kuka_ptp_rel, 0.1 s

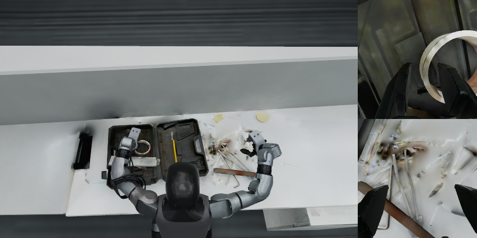R joints -47 -75 1 23 9 52 84, 311 -334 167, 46 30 -84, 50 -87 -4, 82. L joints -73 64 -45 29 -65 73 -6, 348 271 54, 35 -1 -94, -20 -98 -7, 32. Camera -117 32 1144, 51 0 -86, 2 -100 2

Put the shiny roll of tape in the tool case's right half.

L: PTP_REL {A1 0.39, A2 -0.28, A3 -0.17, A4 0.36, A5 0.25, A6 -0.61, A7 -0.16}
L: GRIP(32.3)
